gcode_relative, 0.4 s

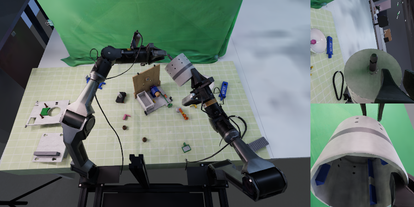R 335 -163 362, 86 43 29, -17 -30 94, 5. L 404 -37 388, 27 -93 -24, -20 -30 93, 22. Camera -136 -10 934, 49 0 -87, 1 -100 0

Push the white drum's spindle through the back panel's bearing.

T1 G91 G1 X0.4 Y-0.7 Z-0.5 A0.0 B0.0 C0.0 S0.0
T2 G91 G1 X-0.5 Y-0.2 Z0.2 A-0.4 B0.1 C0.4 S21.4
